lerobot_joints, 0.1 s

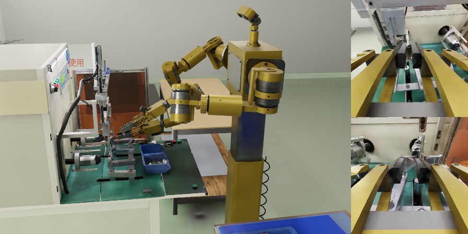R joints -31 96 -19 -67 -11 89 115, 616 -110 129, 97 6 -22, 6 -100 -1, 22. L joints -3 82 25 -107 -32 95 -120, 582 118 258, 86 -4 -51, -6 -100 -2, 10. Camera 513 1776 917, -10 -93 -34, -99 10 0
{"right_j1.pos": -30.6, "right_j2.pos": 95.6, "right_j3.pos": -19.5, "right_j4.pos": -66.7, "right_j5.pos": -10.5, "right_j6.pos": 89.4, "right_j7.pos": 114.7, "right_grip.pos": 25, "left_j1.pos": -2.5, "left_j2.pos": 82.3, "left_j3.pos": 25.4, "left_j4.pos": -106.7, "left_j5.pos": -31.9, "left_j6.pos": 95.0, "left_j7.pos": -120.1, "left_grip.pos": 11}

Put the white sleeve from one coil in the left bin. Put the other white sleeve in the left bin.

{"right_j1.pos": -37.0, "right_j2.pos": 97.6, "right_j3.pos": -22.1, "right_j4.pos": -56.8, "right_j5.pos": -19.7, "right_j6.pos": 89.6, "right_j7.pos": 119.8, "right_grip.pos": 25, "left_j1.pos": -2.5, "left_j2.pos": 82.3, "left_j3.pos": 25.4, "left_j4.pos": -106.7, "left_j5.pos": -31.9, "left_j6.pos": 95.0, "left_j7.pos": -120.1, "left_grip.pos": 5}
